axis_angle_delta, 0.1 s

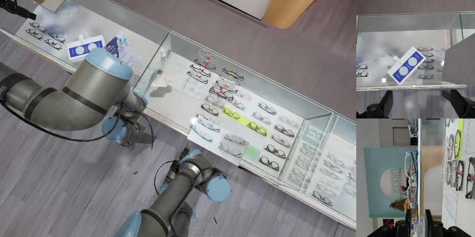R 120 -80 208, 100 2 0, 0 0 -100, 24. L 232 710 656, 34 0 -94, 0 -100 0, 88. Camera 82 -25 1207, 14 8 -99, 49 -87 0

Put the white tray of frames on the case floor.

right position: 0.0 0.0 -0.1; rotation: 0.88 -0.13 -0.46 0.1; gripper: 2.4
left position: 0.0 0.0 0.0; rotation: -0.50 0.67 -0.55 0.1
